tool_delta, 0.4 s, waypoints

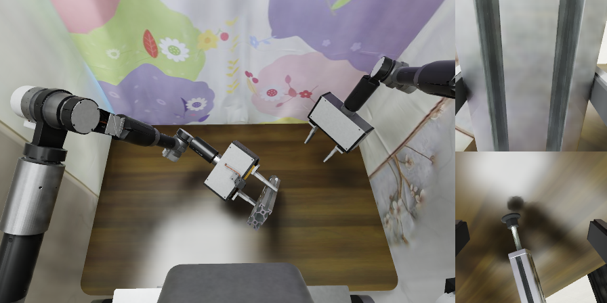R 278 690 387, -21 96 -16, 59 0 -81, 72. L 105 680 229, 79 14 -60, -55 59 -58, 59. Camera 904, 0 88 48, 100 0 0

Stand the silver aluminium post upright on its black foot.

R500500500 L493450488528501449459
